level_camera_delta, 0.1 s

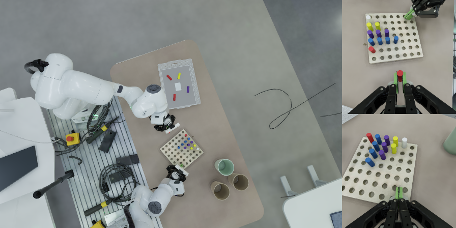R 59 1408 -119, 40 76 51, 79 0 -62, 0. L -20 1354 92, 18 83 -52, -82 -16 -55, 12. Camera 1437, 0 99 14, 100 0 0

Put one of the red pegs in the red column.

R498503499499500501500 L529499489489489491488
